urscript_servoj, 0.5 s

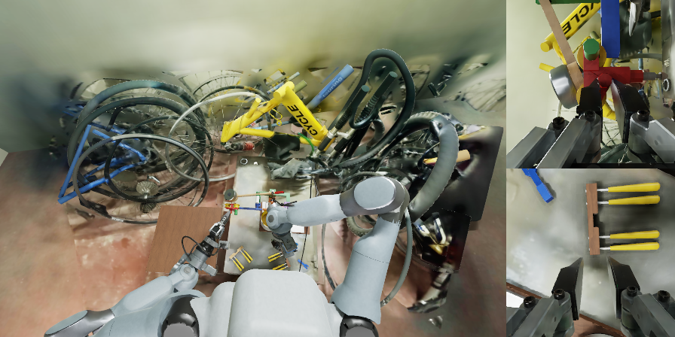R joints -127 -76 74 118 -1 25 -49, 244 -82 69, -19 -13 -97, -42 91 -4, 22. L joints 116 -19 -22 -131 47 19 -35, 358 160 218, 87 -49 3, 3 -2 -100, 11. Camera 79 34 1187, 46 3 -89, 5 -100 -1
servoj([-2.2190, -1.3277, 1.2856, 2.0666, -0.0177, 0.4428, -0.8535]) # right
rq_move(199) # right
servoj([2.0207, -0.3343, -0.3893, -2.2848, 0.8136, 0.3294, -0.6191]) # left
rq_move(228) # left

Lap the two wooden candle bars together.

rq_move(195) # right
servoj([1.9310, -0.3839, -0.3037, -2.3008, 0.8655, 0.3435, -0.5577]) # left
rq_move(255) # left
